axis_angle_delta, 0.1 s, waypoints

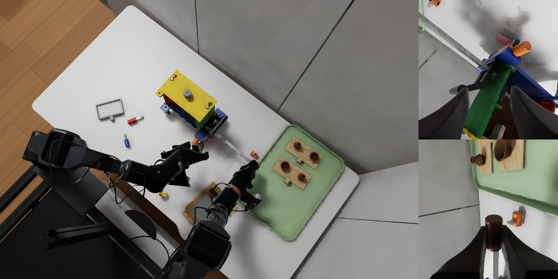R 413 -260 92, 87 0 -49, -49 0 -87, 18. L 329 -70 162, 71 4 -70, -49 75 -45, 47. Camera 204 -239 1191, 16 14 -98, 64 -77 0

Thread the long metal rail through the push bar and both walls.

right position: 0.1 0.9 0.0; rotation: 0.28 -0.54 0.79 0.2; gripper: 0.0
left position: 0.0 0.0 0.0; rotation: -0.07 1.00 -0.05 0.4; gripper: 4.8
